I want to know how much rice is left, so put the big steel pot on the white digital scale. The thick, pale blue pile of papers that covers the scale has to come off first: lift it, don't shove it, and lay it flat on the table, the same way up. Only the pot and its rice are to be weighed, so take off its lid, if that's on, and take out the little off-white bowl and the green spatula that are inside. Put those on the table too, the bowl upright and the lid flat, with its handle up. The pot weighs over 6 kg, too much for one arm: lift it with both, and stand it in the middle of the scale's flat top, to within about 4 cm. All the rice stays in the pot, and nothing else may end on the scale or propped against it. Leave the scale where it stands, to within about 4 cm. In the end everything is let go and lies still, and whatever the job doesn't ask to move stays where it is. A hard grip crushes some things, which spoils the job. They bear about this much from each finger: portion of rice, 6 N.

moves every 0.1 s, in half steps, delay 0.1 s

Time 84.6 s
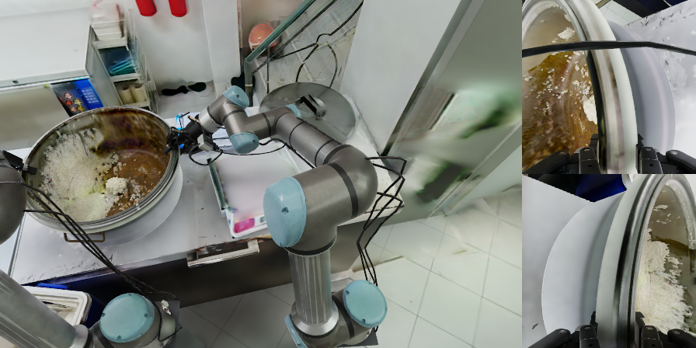C556 R422713413425564485437423488038 L317714393571569513432572487038

R544422496 L553430511502502498490
R544430496504502503490 L555436511
R544438494 L555444511
R542444496 L553450509
R540450496 L551456508502502500490
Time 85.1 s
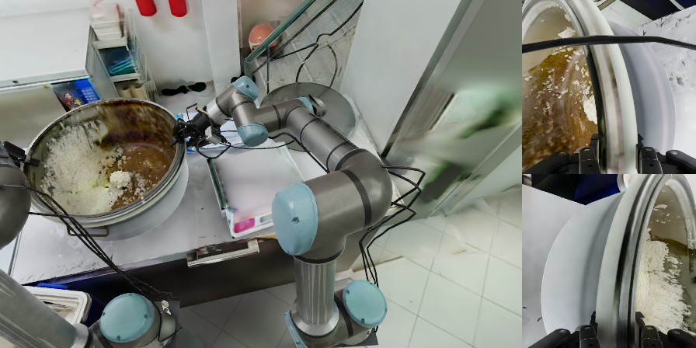C556 R429705413424564486437423489038 L323706394571569512432572488038

R540456496 L549460508
R538460495502502502490 L549464510
R538462495 L549468510
R538464495 L547470509
R537466497 L547472509502502498490
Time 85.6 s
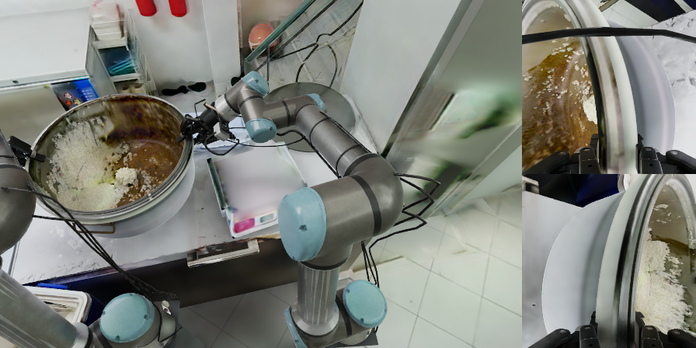C556 R436701413425564487436423489038 L330702395571569512432572488038

R537466497 L549472510
R539468498503502505490 L549474510
R540470496 L551476510
R542472496 L553478509
R540474496 L549478508502502498490
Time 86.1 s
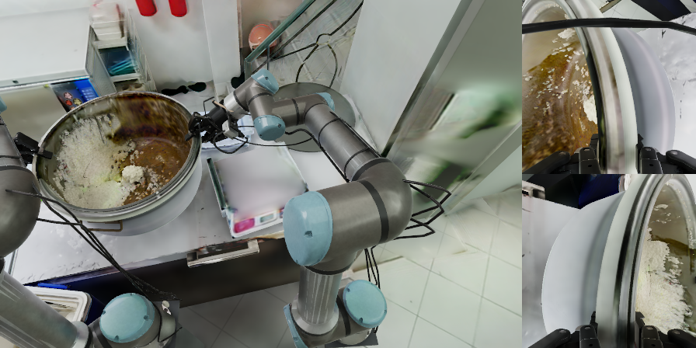C556 R442698413424564488437423490038 L336699396571569511432572489038

R540476496 L551480508
R539476498502502502490 L551482508
R541478498 L551484510
R539480498 L549486510502502500490
R539482498 L551486510
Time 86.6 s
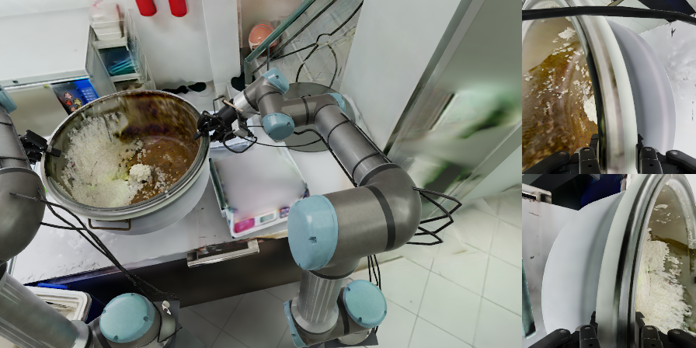C556 R449697413424564489437423491038 L343698397572569510432572490038

R542484496504502503490 L551488510
R542484496 L553488509
R544484496 L553488509502502498490
R544484496503502505490 L553490509
R543484498 L555490509
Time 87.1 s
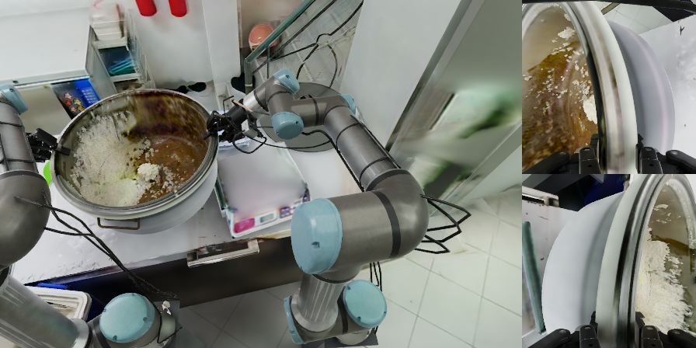C556 R456697413424564490436423491038 L350698398571569510431572490038

R543484498501502504490 L555490509
R537486499 L547490509502502498490
R537486497 L547488509
R537486497502502502490 L549488510
R539486498 L551488510
